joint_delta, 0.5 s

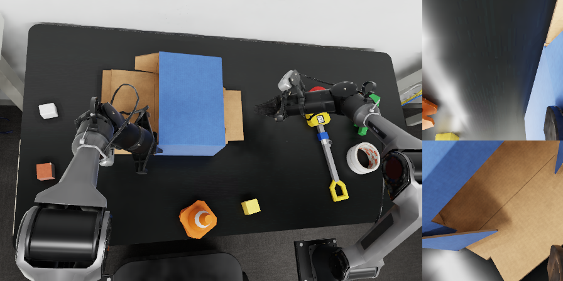R joints -3 124 -76 59 58 -77, 418 -170 88, 12 73 -67, 62 -58 -52, 0. L joints -10 115 -65 -45 54 -64, 329 117 72, -8 -53 -84, 99 -13 -1, 3. Camera 163 197 850, 22 -27 -94, -12 -96 25

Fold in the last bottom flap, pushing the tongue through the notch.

R479477545504500467500 L496501499493502511497
